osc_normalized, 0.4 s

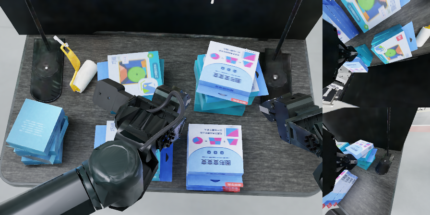R 523 -189 148, 58 28 -77, -73 -24 -64, 0. L 539 -10 146, 60 -36 -72, 66 -29 69, 0. Camera 163 29 907, 42 1 -91, 2 -100 0

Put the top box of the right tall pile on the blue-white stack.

[0.225, -0.057, 0.066, 0.004, -0.002, -0.068, 1.00, 0.274, -0.040, 0.063, -0.028, -0.070, -0.065, 1.00]
